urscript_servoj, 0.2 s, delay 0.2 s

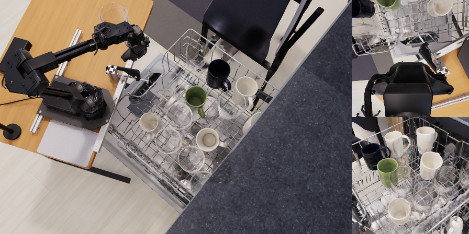R joints 54 -23 40 1 66 88, 117 172 306, 3 13 -99, -56 -82 -13, 27. Camera 366 -236 1118, -9 29 -95, 96 29 0
servoj([0.9473, -0.4086, 0.6912, 0.0228, 1.1470, 1.5331])
rq_move(124)

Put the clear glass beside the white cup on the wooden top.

servoj([0.6738, -0.3694, 0.7031, 0.0809, 1.1019, 1.3456])
rq_move(118)
